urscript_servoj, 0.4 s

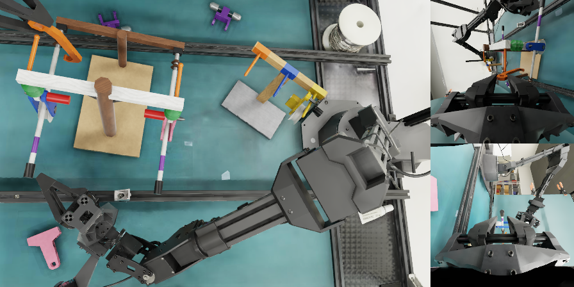R joints 28 44 -4 -105 72 43, -100 118 124, 61 79 -1, 0 1 100, 27. L joints 45 -16 35 114 -62 0, 108 121 248, -37 -79 -49, 7 50 -86, 26. Camera -171 -3 758, 22 -22 -95, -3 -97 22
servoj([0.4951, 0.7654, -0.0707, -1.8328, 1.2493, 0.7581]) # right
rq_move(170) # right
servoj([0.7767, -0.2812, 0.6155, 1.9826, -1.0875, 0.0020]) # left
rq_move(173) # left

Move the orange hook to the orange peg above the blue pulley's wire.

rq_move(172) # right
servoj([0.7779, -0.2765, 0.6320, 1.9784, -1.0932, 0.0087]) # left
rq_move(209) # left
